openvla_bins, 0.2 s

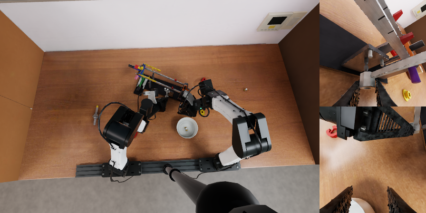R 111 18 897, -75 24 62, 32 -68 66, 39. L 35 -45 951, 65 -53 55, 66 3 -75, 16. Camera 949, 0 -31 -95

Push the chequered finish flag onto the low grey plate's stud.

128 128 128 128 128 128 117 128 127 128 128 128 128 0
